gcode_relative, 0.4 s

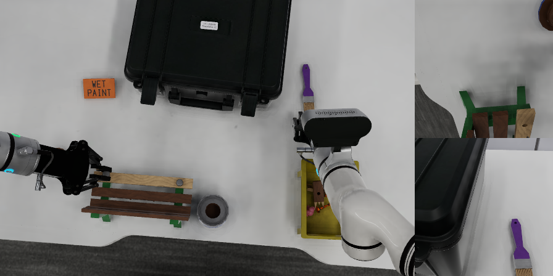R 436 -165 37, 66 9 -75, 14 -99 1, 39. L 288 196 86, 1 -67 -74, 100 -1 2, 11. Camera 156 3 975, 23 2 -97, 10 -99 0

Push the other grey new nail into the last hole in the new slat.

T2 G91 G1 X0.3 Y2.7 Z0.1 A0.3 B1.0 C0.6 S0.0
